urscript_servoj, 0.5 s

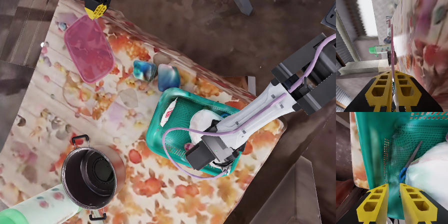R joints 161 125 97 -56 -3 -38, -420 -89 -161, -12 -1 -99, -31 95 3, 22. L joints 121 127 40 79 -63 84, -332 493 -127, -100 -7 -7, 7 -1 -100, 2. Camera -211 -134 696, -28 27 -92, 47 -80 -38
servoj([2.8014, 2.1839, 1.6974, -0.9715, -0.0473, -0.6582]) # right
rq_move(196) # right
servoj([2.1156, 2.2095, 0.6936, 1.3734, -1.0964, 1.4616]) # left
rq_move(249) # left

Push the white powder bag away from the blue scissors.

servoj([2.8000, 2.2094, 1.6687, -0.9111, -0.0438, -0.6617]) # right
rq_move(141) # right
rq_move(255) # left
